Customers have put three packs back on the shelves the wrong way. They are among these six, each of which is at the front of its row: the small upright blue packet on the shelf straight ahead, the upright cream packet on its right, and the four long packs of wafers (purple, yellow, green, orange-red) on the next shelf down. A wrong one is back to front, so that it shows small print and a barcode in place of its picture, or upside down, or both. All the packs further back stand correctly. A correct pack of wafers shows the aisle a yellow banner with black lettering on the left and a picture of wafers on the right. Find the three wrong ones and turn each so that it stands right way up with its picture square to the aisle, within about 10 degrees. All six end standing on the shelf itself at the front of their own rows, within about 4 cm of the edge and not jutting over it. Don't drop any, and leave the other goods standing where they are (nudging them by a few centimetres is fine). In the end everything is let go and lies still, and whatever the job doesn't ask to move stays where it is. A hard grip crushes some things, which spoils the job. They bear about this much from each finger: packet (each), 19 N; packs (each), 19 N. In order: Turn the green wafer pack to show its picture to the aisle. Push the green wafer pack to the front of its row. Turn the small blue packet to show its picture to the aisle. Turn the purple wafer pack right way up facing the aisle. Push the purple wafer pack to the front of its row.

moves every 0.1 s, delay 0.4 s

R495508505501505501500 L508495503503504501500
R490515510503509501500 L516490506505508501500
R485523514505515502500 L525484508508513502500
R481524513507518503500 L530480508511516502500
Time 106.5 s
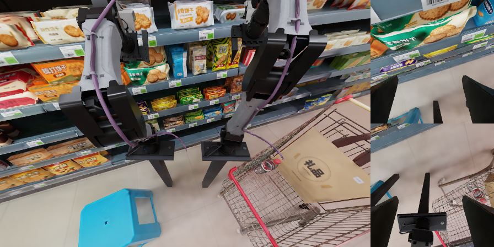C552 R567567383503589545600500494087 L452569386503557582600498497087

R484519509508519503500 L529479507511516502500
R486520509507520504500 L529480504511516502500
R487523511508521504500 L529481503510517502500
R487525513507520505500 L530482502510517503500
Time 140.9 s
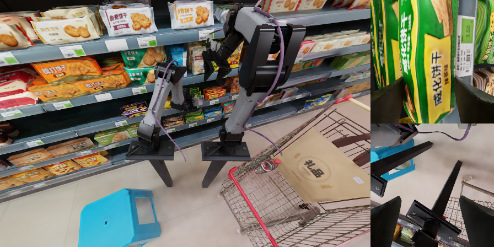C552 R535591384457589514584534542079 L509671431543556571519571432063

L500502497
L500502497
L500501497
L500502497
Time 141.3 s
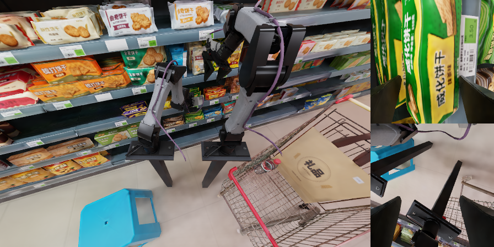C552 R535591384457589514584534542079 L508671432542556571519572433078

L500502497
L500502497
L500502497
L500502497
L500502497
L500501498
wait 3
L500498501500500500509
L500497501501499500509
L501496501501499500505
L500495501
L499494501
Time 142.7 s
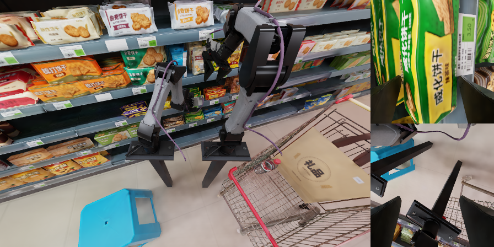C552 R535591384457589514584534542079 L508671432542556571519571432081

L499492500
L500490501
L501488502503499499500
L502484502503498499500
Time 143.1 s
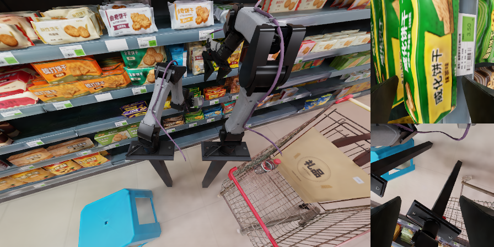C552 R535591384457589514584534542079 L508671431542556571519571432086

L503483502503498499500
L504480503504498498500
L505477505505499498500
L505476504505499498500
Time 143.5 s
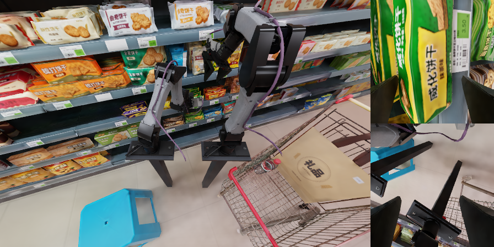C552 R535591384457589514584534542079 L507672430542557570519571432086

L505476504505498498500
L505478505505498498500
L504480506504498498500
L503482507504499499500
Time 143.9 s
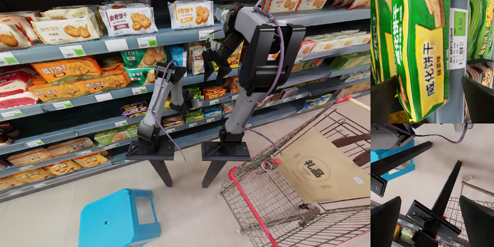C552 R535591384457589514584534542079 L507671428542557571519571432086

L503482508504499499500
L503482507504499499500
L504482507504499499500
L503485506503499499500
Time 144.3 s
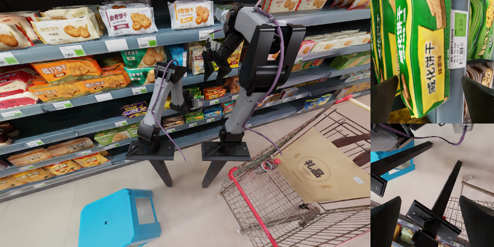C552 R535591384457589514584534542079 L507670428541557571519571432086

L502492503
hold
hold
L507499502
L513497503498501500500
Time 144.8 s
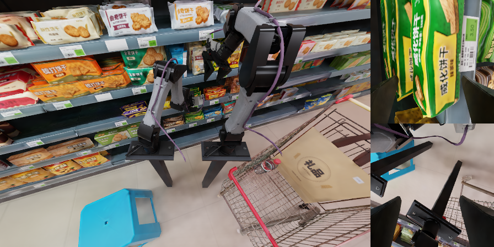C552 R535591384457589514584534542079 L508666430541553574521573435086

L517493506
L515488511
L513486513503500498500
L511490512
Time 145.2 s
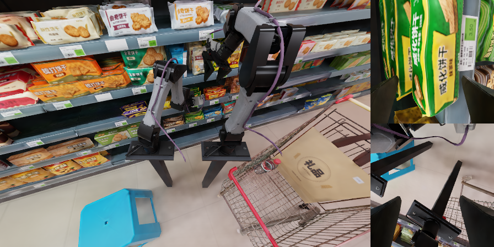C552 R535591384457589514584534542079 L509668428540557572519571432086

L512490511
L513489511502500499500
L512490510
L512489511502500498500
